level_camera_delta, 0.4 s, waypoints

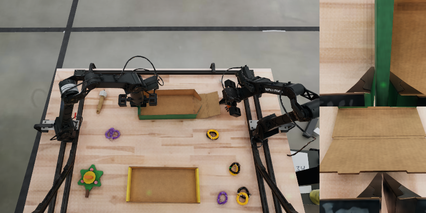R 301 1013 471, -61 79 -1, -2 -1 100, 1. L -117 1016 456, 1 100 -1, 100 -1 2, 8. Camera 1047, -1 91 41, 100 1 0

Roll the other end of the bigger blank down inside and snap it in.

R483474499500500501501 L500500500500500500492
